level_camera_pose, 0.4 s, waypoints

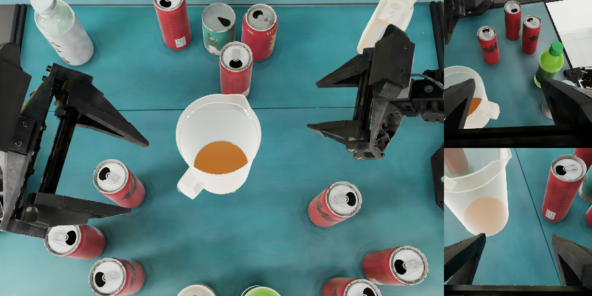R 137 608 244, -80 56 20, 24 -1 97, 64. L -95 419 97, 85 50 -17, -18 -1 -98, 64. Camera 807, -1 96 28, 100 1 0
R534652311420556520524499597064 L476605274585550483482499402064

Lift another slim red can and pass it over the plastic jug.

R543649297429570507508499600065 L479611274588544484482499402065
